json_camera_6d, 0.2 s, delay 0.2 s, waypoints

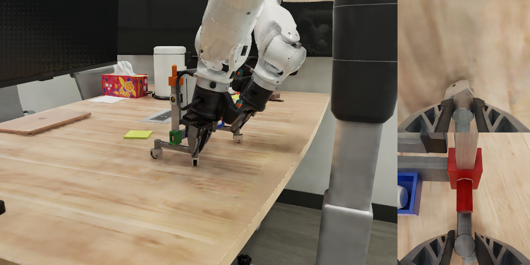R 115 -12 947, -41 76 51, 53 -26 81, 18. L -8 38 767, -23 90 38, -54 21 -81, 18. Camera 294, 0 -96 -27
{"right": {"position": [0.115, -0.012, 0.947], "rotation": [-0.743, -0.603, 0.291, 0.526, -0.258, 0.810], "gripper": 0.018}, "left": {"position": [-0.008, 0.038, 0.767], "rotation": [0.810, 0.389, -0.439, -0.541, 0.209, -0.814], "gripper": 0.018}}

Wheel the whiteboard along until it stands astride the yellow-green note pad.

{"right": {"position": [0.105, -0.014, 0.957], "rotation": [-0.745, -0.602, 0.288, 0.522, -0.258, 0.813], "gripper": 0.000}, "left": {"position": [-0.015, 0.037, 0.776], "rotation": [0.815, 0.384, -0.433, -0.533, 0.205, -0.821], "gripper": 0.000}}
